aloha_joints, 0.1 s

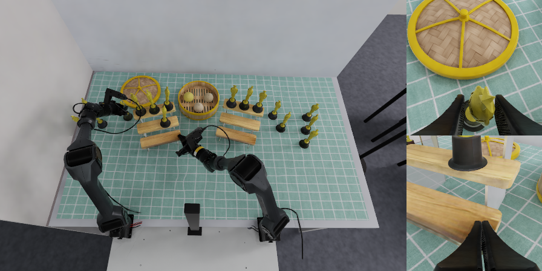R joints 44 123 -59 1 -43 1, 387 81 69, 70 65 -29, 68 -73 -1, 0. L joints 17 119 -90 -44 39 67, 529 374 104, 64 -26 -73, -36 -93 3, 29. Camera -89 -18 1022, 46 -1 -89, 2 -100 2
[0.291, 2.084, -1.580, -0.773, 0.688, 1.164, 0.29, 0.762, 2.151, -1.026, 0.013, -0.751, 0.011, 0.00]

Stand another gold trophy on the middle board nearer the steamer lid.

[0.292, 1.983, -1.617, -0.675, 0.791, 1.030, 0.22, 0.759, 2.172, -1.008, 0.004, -0.710, 0.022, 0.00]
